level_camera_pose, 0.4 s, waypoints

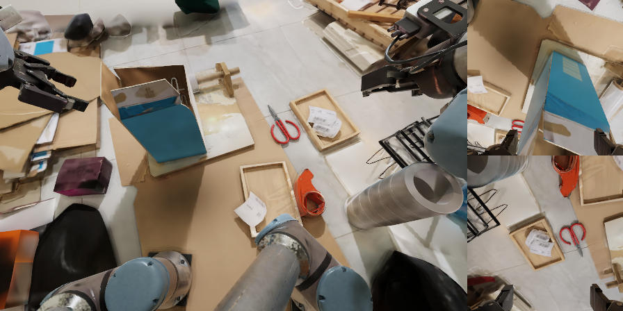R 291 335 291, 4 87 49, -100 1 5, 87. L -338 357 315, 47 85 25, -59 10 80, 88. Camera 760, -2 91 42, 100 3 0
R573584323504587549400501505087 L415589329547585525441510580088

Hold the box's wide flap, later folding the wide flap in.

R573584323504587549400501505088 L427584329569571515479500598088
